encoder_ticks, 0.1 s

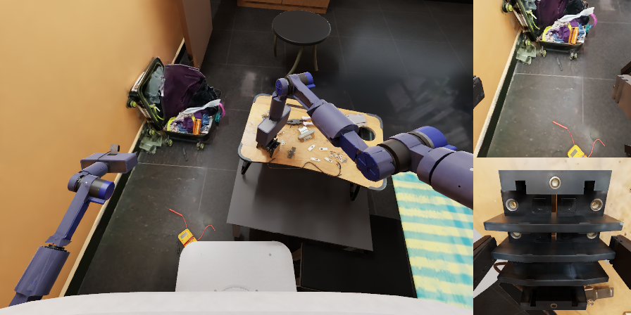R joints -32 101 72 -22 8 75 -32, 608 -136 58, 0 0 -100, 76 -65 0, 69. L joints 75 88 -78 -82 10 46 -16, 546 438 56, 73 2 -68, 0 -100 -3, 82. Base. Head 0 60. Camera 91 -2 816, 50 0 -87, 0 -100 0
1683,3197,2866,1794,2140,2900,1682,69,2899,3054,1160,1110,2162,2573,1864,82,0,0,2048,2047,2730

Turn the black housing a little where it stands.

1684,3197,2865,1796,2141,2900,1615,62,2899,3054,1160,1110,2162,2573,1864,82,0,0,2048,2048,2729
